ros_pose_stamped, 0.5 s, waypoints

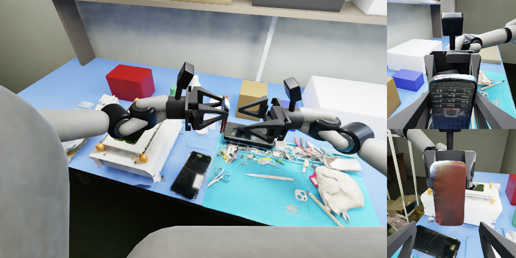R 429 -74 179, 0 100 0, 100 0 -1, 70. L 430 -11 214, 0 -100 -1, -100 0 0, 45. Base. Camera 65 60 511, 70 0 -71, 0 -100 0
right_pose: {position: {x: 0.4290, y: -0.0739, z: 0.1794}, orientation: {x: -0.501, y: -0.500, z: -0.497, w: 0.502}}
right_gripper: {position: 0.0696}
left_pose: {position: {x: 0.4299, y: -0.0115, z: 0.2136}, orientation: {x: 0.503, y: -0.504, z: 0.498, w: 0.495}}
left_gripper: {position: 0.0452}
base: {forward: 0.0000, left: 0.0000, turn_left: 0.000}

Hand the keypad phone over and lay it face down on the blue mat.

right_pose: {position: {x: 0.4299, y: -0.0260, z: 0.1810}, orientation: {x: -0.501, y: -0.503, z: -0.499, w: 0.497}}
right_gripper: {position: 0.0704}
left_pose: {position: {x: 0.4309, y: -0.0114, z: 0.2148}, orientation: {x: 0.503, y: -0.504, z: 0.499, w: 0.494}}
left_gripper: {position: 0.0348}
